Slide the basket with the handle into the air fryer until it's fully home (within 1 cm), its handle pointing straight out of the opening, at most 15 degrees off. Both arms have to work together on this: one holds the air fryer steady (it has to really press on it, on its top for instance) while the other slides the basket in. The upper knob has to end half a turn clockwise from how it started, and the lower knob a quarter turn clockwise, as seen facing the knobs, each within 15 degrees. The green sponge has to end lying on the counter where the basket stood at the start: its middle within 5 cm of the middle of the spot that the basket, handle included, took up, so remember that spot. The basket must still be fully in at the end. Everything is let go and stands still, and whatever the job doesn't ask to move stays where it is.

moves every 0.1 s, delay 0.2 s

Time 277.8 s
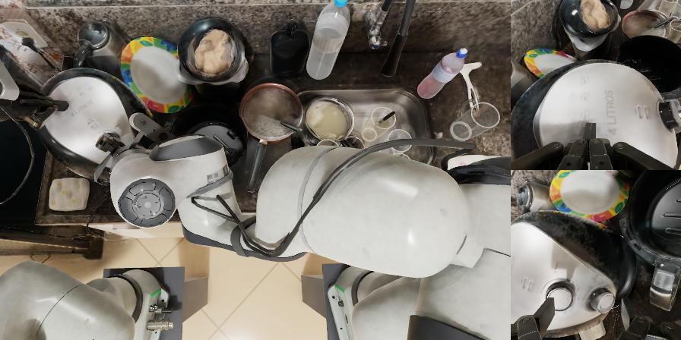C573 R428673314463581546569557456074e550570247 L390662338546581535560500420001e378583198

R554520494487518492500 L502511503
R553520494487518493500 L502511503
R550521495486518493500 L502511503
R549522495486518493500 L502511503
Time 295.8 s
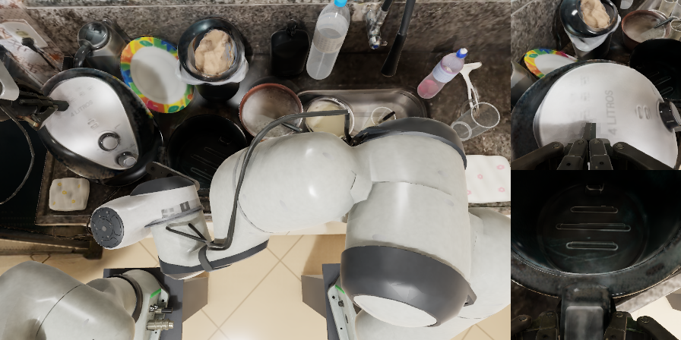C573 R450713293514593534592500461043e537579262 L390662338547581535560500420001e378583198

R507486473501482500490 L502511503
R507486474502481500490 L502511503
R506484475502478500490 L502511503
R505483473502475501490 L502511503
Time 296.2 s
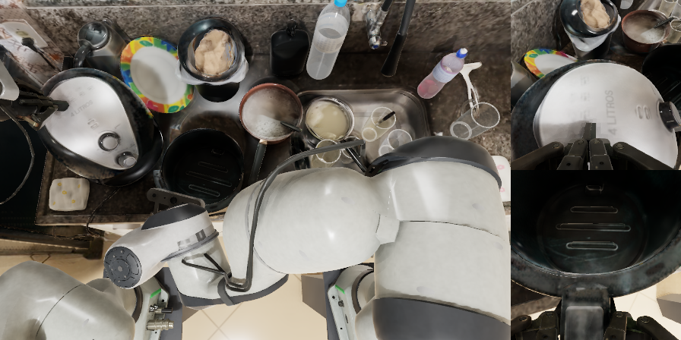C573 R454713281509593536598499478043e541575253 L390662338547581535560500420001e378583198

R506482473502474501490 L502511503
R503481483503480501490 L502511503
R502480488504480501490 L502511503
R499480491504480502490 L502511503
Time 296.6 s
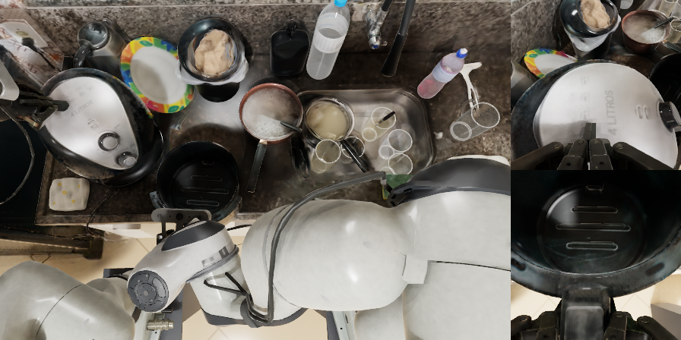C573 R458714272501593536600498501043e545572246 L390662338547581535560500420001e378583198

R495481493503482503490 L502511503
R494481494503481503490 L502511503
R493481495503481503490 L502511503
R492481495503481503490 L502511503
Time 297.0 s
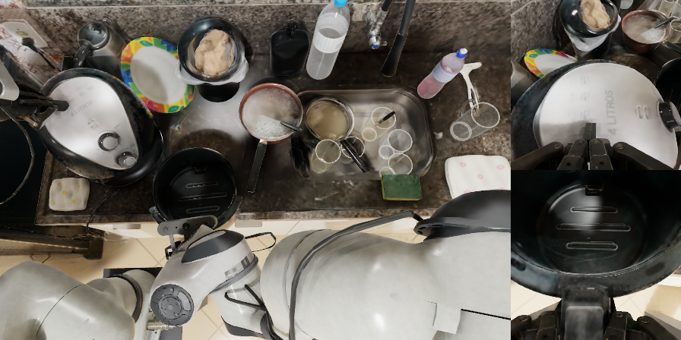C573 R462713268495593536599498517043e549570238 L390662338547581535560500420001e378583198

R492481496503479503490 L502511503
R492482496503476503490 L502511503
R490482498503481503490 L502511503
R488483500502479503490 L502511503
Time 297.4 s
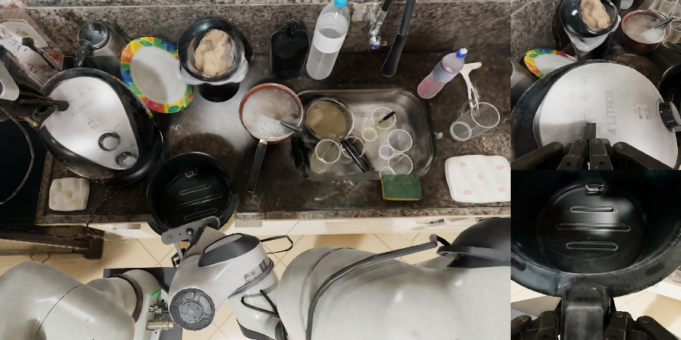C573 R464713266489593534594498535043e552569233 L390662338547581535560500420001e378583198

R486483500502477503490 L502511503
R483483501502473504490 L502511503
R483484502501472504490 L502511503
R483484502502479504490 L502511503
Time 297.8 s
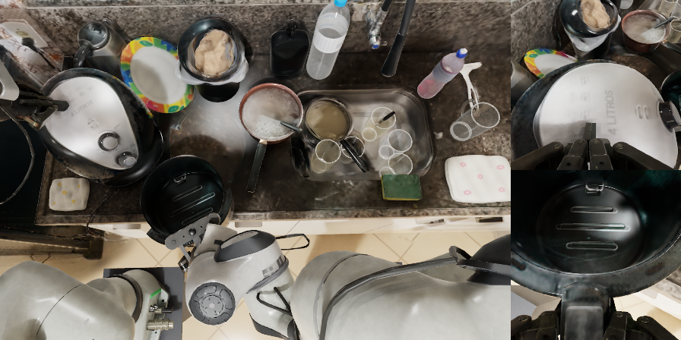C573 R465713266483593532586498551043e554568230 L390662338547581535560500420001e378583198

R483484501502486503490 L502511503
R482484499502492503490 L502511503
R482485498502494503490 L502511503
R482485497502495504490 L502511503
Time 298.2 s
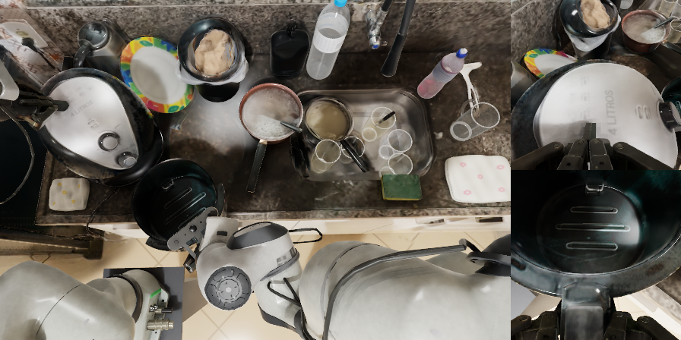C573 R465712267478593528576499565043e555568231 L390662338547581535560500420001e378583198

R482485499502496504490 L502511503
R483485500502497504490 L502511503
R486487503502499503490 L502511503
R489489504 L502511503
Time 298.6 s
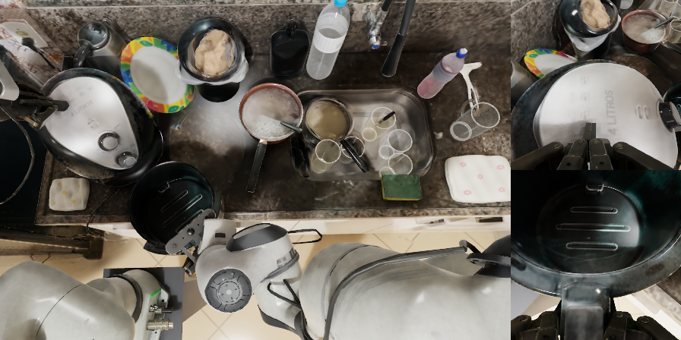C573 R464711265475593527574500568043e556568230 L390662338547581535560500420001e378583198

R493493504 L502511503
R497498503 L502511503
L502511503
R501503500 L502511503
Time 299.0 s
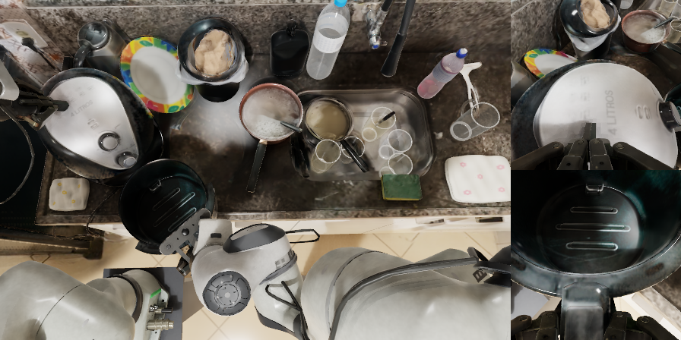C573 R461708266473592529573500568043e557568229 L390662338547581535560500420001e378583198

R502503500 L502511503
R502503500 L502511503
R502503500 L502511503
R501503500 L502511503
R501503500 L502511503
R500502499 L502511503
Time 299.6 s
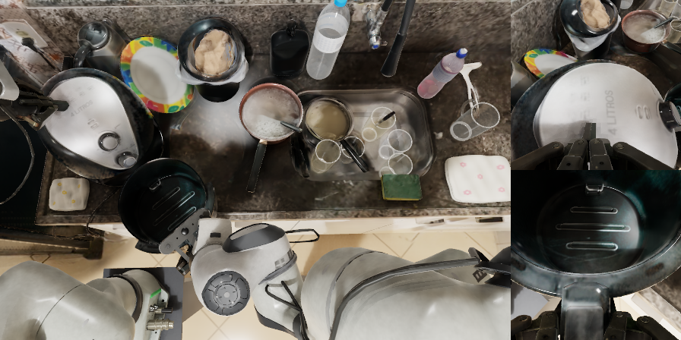C573 R461708267473592529574500568043e557568229 L390662338547581535560500420001e378583198

R499502499 L502511503
R499502499 L502511503
R492503508500500500490 L502511503
R484503518501501501490 L502511503
R474502529 L502511503
R466502535 L502511503
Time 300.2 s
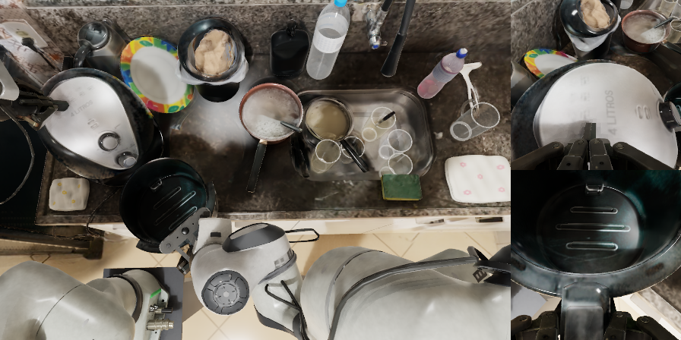C573 R461708268474592530573499568043e555568231 L390662338547581535560500420001e378583198

R465503531 L502511503
R463503530 L502511503
R462504529 L502511503
R466503526 L502511503
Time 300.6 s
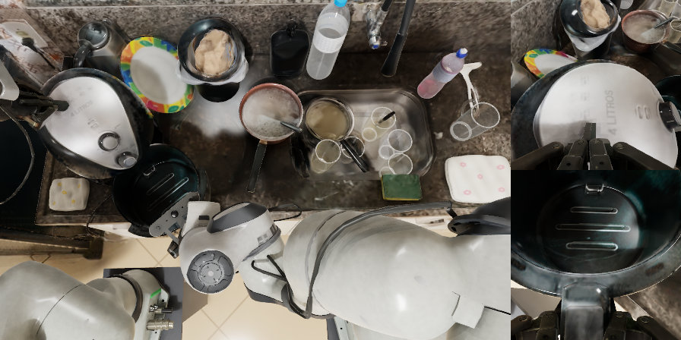C573 R453708278474591531574498567043e551570241 L390662338547581535560500420001e378583198

R465502529 L502511503
R465502532 L502511503
R468501529 L502511503
R467502531 L502511503
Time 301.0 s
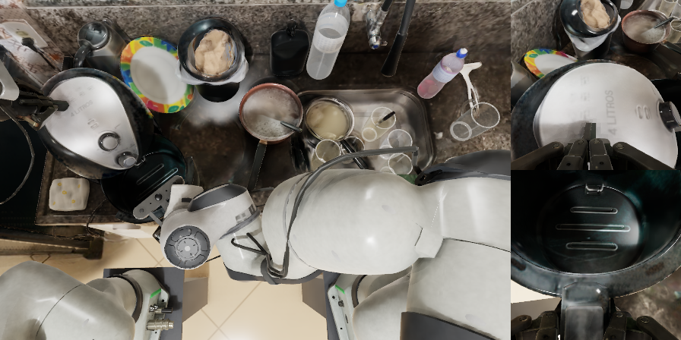C573 R444709287474592531575499566043e546573252 L390662338547581535560500420001e378583198

R465503533 L502511503
R472503526 L502511503
R470504527501497500490 L502511503
R469505527501497500490 L502511503
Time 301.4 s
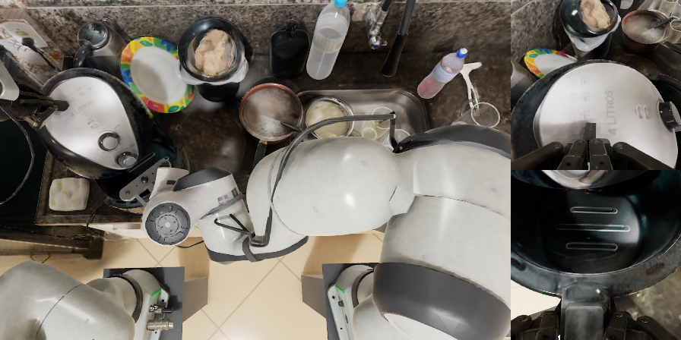C573 R436708296474592530576500565043e543577261 L390662338547581535560500420001e378583198

R475504520501497500490 L502511503
R474504520501497501490 L502511503
R476504520 L502511503
R480503516502498500490 L502511503
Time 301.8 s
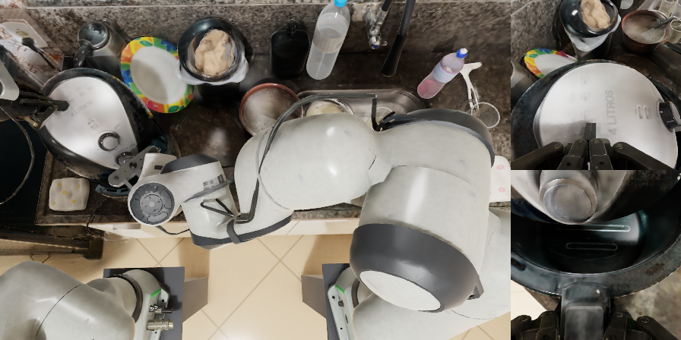C573 R430709302474592530576500565043e540581267 L390662338547581535560500420001e378583198

R482502516502498500490 L502511503
R484503515502498500490 L502511503
R485503514502498500490 L502511503
R486503513 L502511502
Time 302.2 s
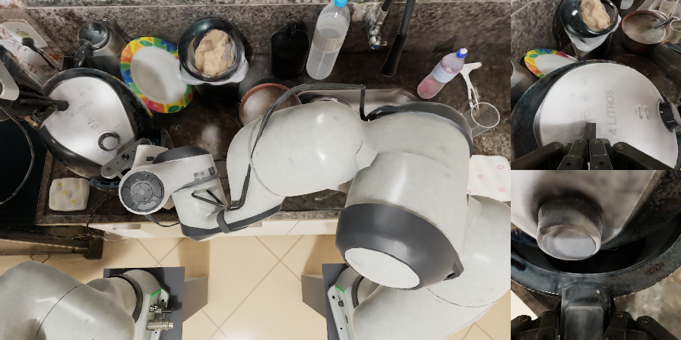C573 R425710307474592530576501565043e538584271 L390662338547581535560500420001e378583198

R488503510 L502511502
R490503508 L502511502
R491503507502498500490 L502511502
R491502507502497500490 L502511502
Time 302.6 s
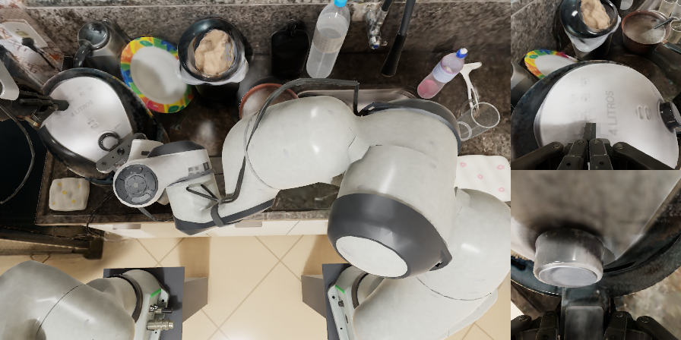C573 R423710310474592530576501565043e536585273 L390662339547581535559501420001e378583198

R491502508502497500490 L502511502
R490502508502497500490 L502511502
R489502507 L502511502
R491502505 L502511502
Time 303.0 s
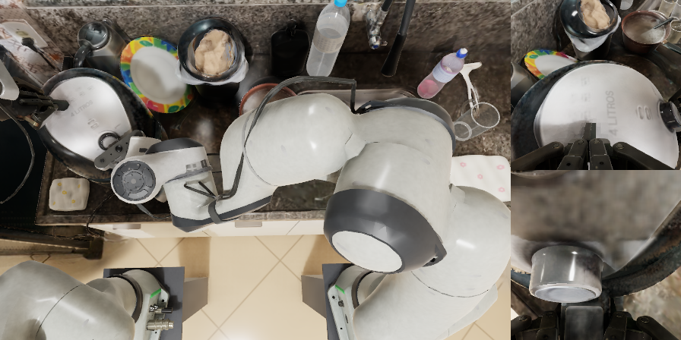C573 R422710311474592530576500566043e536587275 L390662339547581535559501420001e378583198

R492502503 L502511502
R494502502 L502511502
R495502501 L502511502
R495502501 L502511502
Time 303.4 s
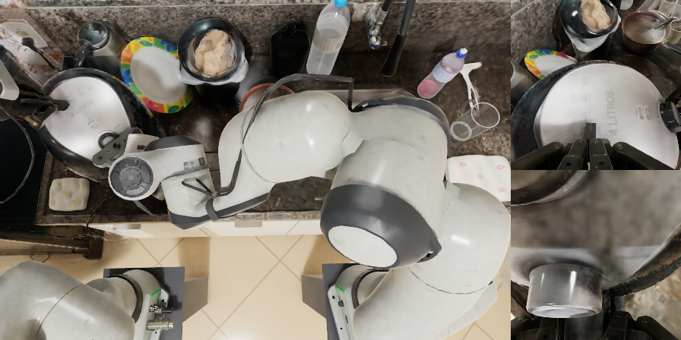C573 R421710312474592530576500566043e535587275 L390662339547581535559501420001e378583198

R495502501 L502511502
R495502501 L502511502
R494501501 L502511502
R494501501 L502511502
R494500501 L502511502
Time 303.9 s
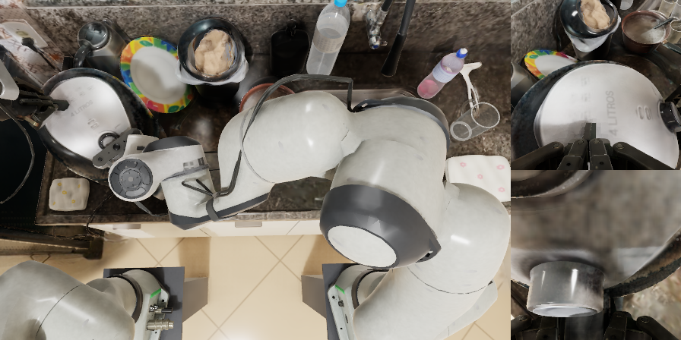C573 R421710312474592531575499566043e535587275 L390662339547581535559501420001e378583198

R494500501 L502511502
R494500501 L502511502
R494500501 L502511502
R494500501500500501533 L502511502
R494500501500500501533 L502511502
R494500501500500501533 L502511502
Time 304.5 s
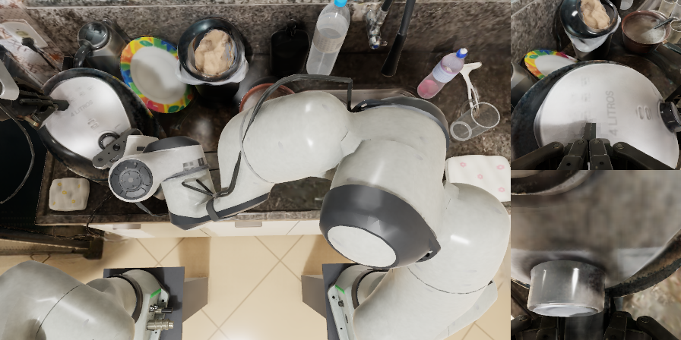C573 R421711312474592531575499567043e535588275 L390662339547581535559501420001e378583198

R495501501500500501526 L502511501
R499503504499501500514 L502511501
R503504505 L502511501
R504505505 L502511501
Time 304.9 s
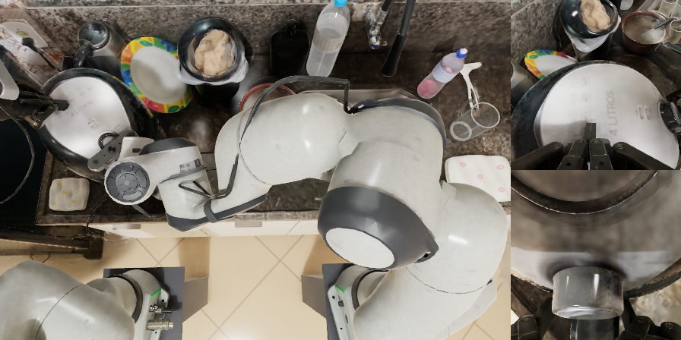C573 R418709311473591531573499568076e534588275 L390662339547581535559501420001e378583198

R505505505 L502511501
R505505505 L502511501
R505505505 L502511501
R505505505 L502511501
R505505505 L502511501
R505505505 L502511501
R511493498499502499512 L502511501
R517482491499502499512 L502511501
R521475486499502499512 L502511501
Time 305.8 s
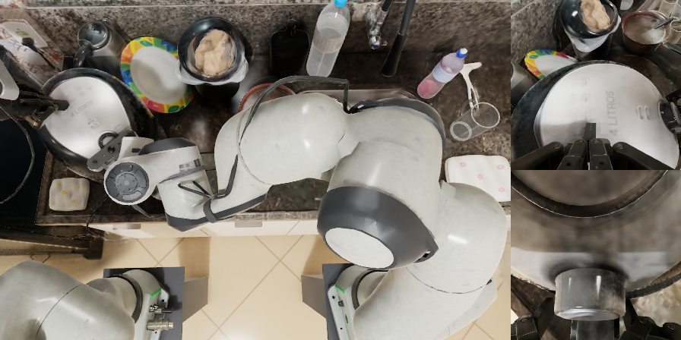C573 R418709311473591531573499568076e535587275 L390662339547581535559501420001e378583198

R534466478 L497497498
R546461468498500497500 L492484494
R563473470497498495500 L488475492
R578487476497497493500 L485466491
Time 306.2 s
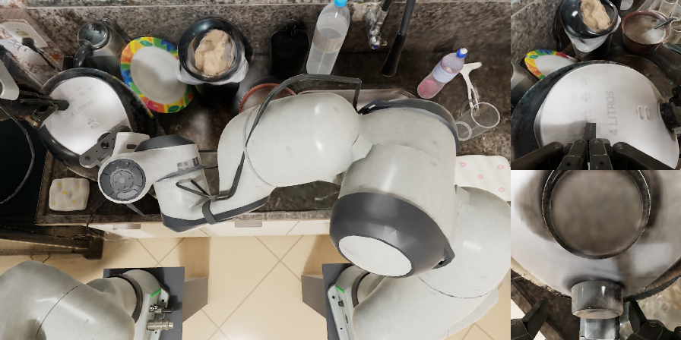C573 R417698310469590531573502568088e539583271 L390662338547581535559500419001e378583198

R571503484497498494500 L488470492
R571511488497498494500 L490468491
R571516491496498494500 L492467489
R573517493495496494500 L491463487
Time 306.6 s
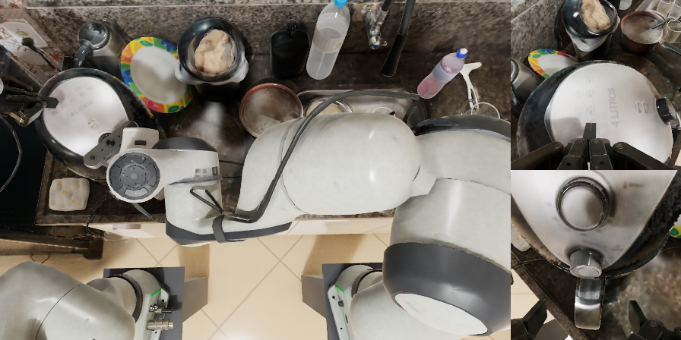C573 R429690307470591529570501571088e547575260 L386657338546582534559500419001e379583197

R577517497496496494500 L490459486
R567517499499498495500 L493465488
R570517501501499494500 L497473489
R572517501500499494500 L501480491
